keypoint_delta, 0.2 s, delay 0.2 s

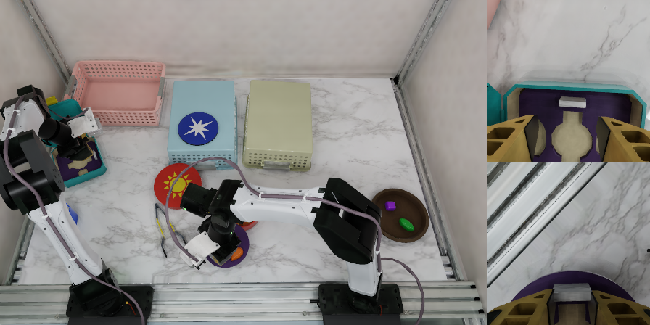R -62 907 271, -20 95 -24, -72 2 69, 25. L -442 899 584, 30 92 24, 45 8 -89, 42. Camera 969, 1 86 51, 100 -1 0

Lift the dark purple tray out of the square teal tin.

R510478536461505552518504528 L500500500498500504502501496
